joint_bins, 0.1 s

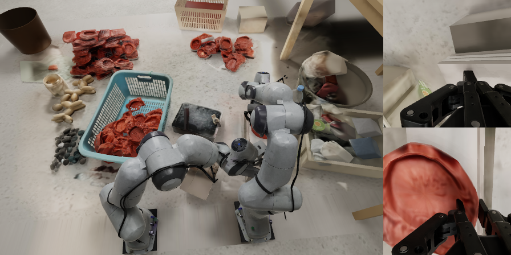R joints -8 29 -4 -106 1 111 2, 513 -413 96, -41 6 -91, 25 97 -5, 22. L joints -56 29 -17 -116 -12 173 -34, 216 -380 139, 1 -51 -86, 42 78 -46, 0. Camera -189 11 1248, 53 -2 -85, -8 -100 -3

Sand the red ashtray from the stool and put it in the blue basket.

128 133 128 135 127 126 128 1 128 128 128 128 128 128 128 0
